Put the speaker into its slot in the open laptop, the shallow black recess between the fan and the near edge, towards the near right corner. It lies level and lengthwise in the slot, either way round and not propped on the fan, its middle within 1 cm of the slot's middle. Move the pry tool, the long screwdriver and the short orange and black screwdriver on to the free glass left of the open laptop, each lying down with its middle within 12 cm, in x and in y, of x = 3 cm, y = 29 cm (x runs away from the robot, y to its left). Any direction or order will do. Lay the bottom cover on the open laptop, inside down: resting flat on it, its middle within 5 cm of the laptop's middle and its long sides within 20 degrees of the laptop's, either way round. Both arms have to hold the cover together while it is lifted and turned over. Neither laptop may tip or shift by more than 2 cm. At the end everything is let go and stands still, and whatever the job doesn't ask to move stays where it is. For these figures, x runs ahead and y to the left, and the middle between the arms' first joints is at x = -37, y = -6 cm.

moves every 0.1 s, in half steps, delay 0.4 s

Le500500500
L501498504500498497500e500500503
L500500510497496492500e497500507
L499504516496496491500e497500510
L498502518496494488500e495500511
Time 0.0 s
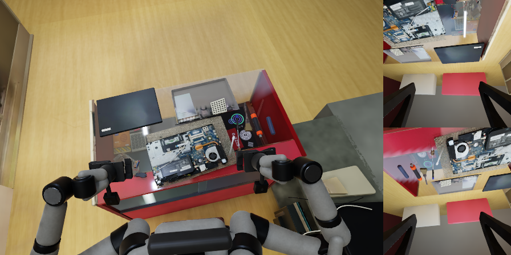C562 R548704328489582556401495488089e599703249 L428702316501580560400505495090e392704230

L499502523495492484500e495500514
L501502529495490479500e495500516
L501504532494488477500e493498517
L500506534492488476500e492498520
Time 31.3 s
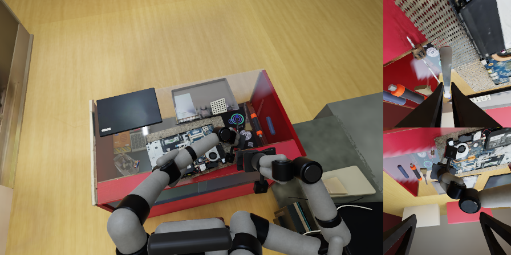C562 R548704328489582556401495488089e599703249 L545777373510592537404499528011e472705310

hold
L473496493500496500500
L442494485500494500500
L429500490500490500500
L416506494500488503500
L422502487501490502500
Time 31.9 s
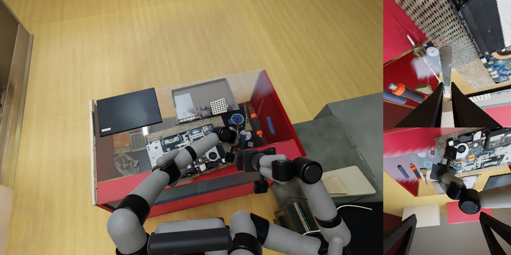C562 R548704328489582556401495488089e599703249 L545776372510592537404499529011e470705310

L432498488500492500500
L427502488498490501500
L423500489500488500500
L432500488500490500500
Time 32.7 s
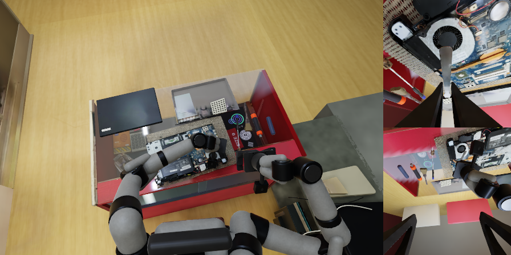C562 R548704328489582556401495488089e599703249 L520774366507592538402500519011e440710307

L427504484498490501500e442480475
L432504485500490500500e448478476
L431502486500490500500
L433498486500490497500
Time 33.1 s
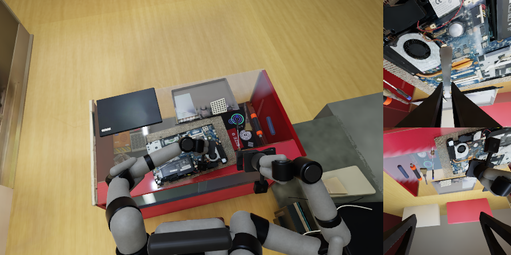C562 R548704328489582556401495488089e599703249 L507774363505592538401499514011e428709302

L436500487500492497500
L435502485499492498500
L431502483499490498500
L437502484502490499500
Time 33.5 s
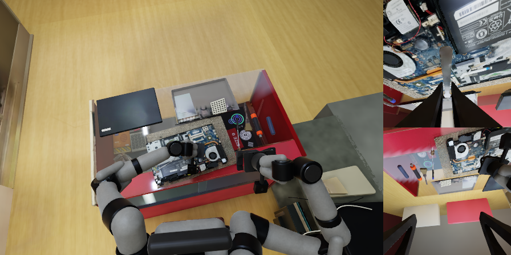C562 R548704328489582556401495488089e599703249 L493774359501592538400498508011e418706297

L434502484502492499500
L433502482499492498500
L433502486499490498500
L435502485500490497500
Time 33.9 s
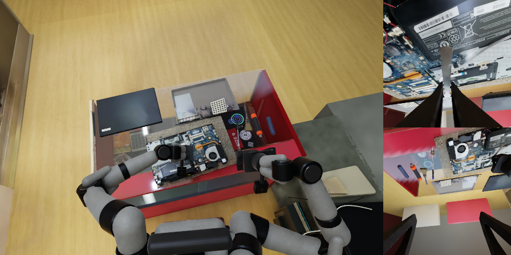C562 R548704328489582556401495488089e599703249 L480774356499592538400498502011e409702291

L435500482500492497500
L437502484500492500500
L434502484500490500500
L433500482500490497500
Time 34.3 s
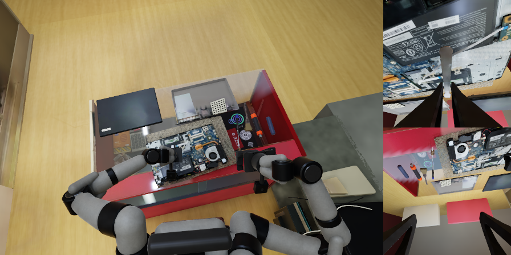C562 R548704328489582556401495488089e599703249 L467774352497593538400498497011e402696284

L435502482502492499500
L433504482500492500500
L434504481500492497500
L437504481500490497500
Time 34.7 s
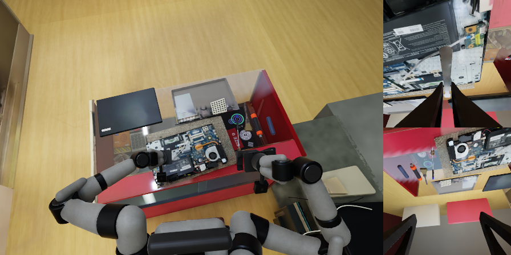C562 R548704328489582556401495488089e599703249 L455774349496593537400499492011e396691277

L435504482500490500500
L434502481500492500500
L437502481500492500500
L434502481502492499500
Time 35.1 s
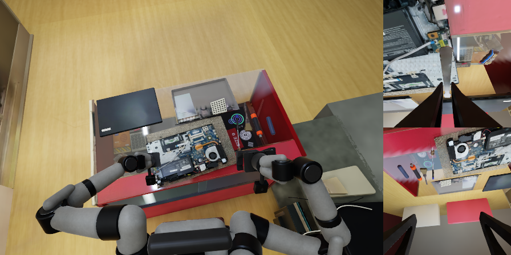C562 R548704328489582556401495488089e599703249 L441774345494593537401499486011e393685270

L433502482500492497500
L431504483500490500500
L430506482500490500500
L429506480500492500500
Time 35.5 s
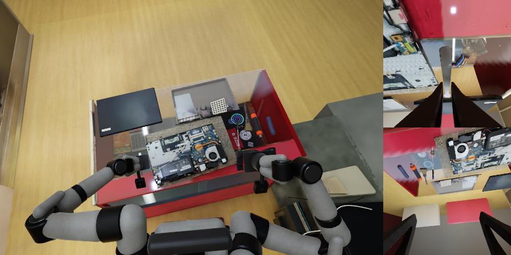C562 R548704328489582556401495488089e599703249 L430774342491593537402498481011e391680264

L428504483500490500500
L428506483500490500500
L429506480500492500500
L434508481500492500500
